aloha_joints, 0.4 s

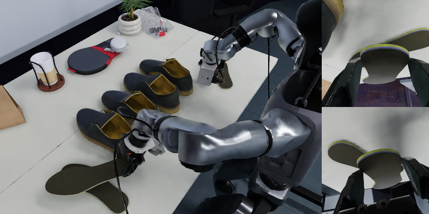R joints -100 -52 115 0 4 40 66, 312 -218 59, 10 -48 -87, 98 22 -1, 55. L joints -109 77 -127 -4 10 7 -54, 309 297 68, 27 39 -88, -83 55 -1, 55. Camera 19 521 662, 41 -56 -72, -81 -59 0
[-1.911, 1.345, -2.217, -0.062, 0.181, 0.121, -0.934, 0.67, -1.751, -0.910, 2.000, 0.003, 0.074, 0.695, 1.157, 0.67]

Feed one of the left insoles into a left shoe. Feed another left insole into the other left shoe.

[-2.023, 1.430, -2.099, 0.006, 0.162, -0.279, -1.063, 0.17, -1.904, -1.036, 1.976, -0.103, 0.069, 0.460, 1.228, 0.17]
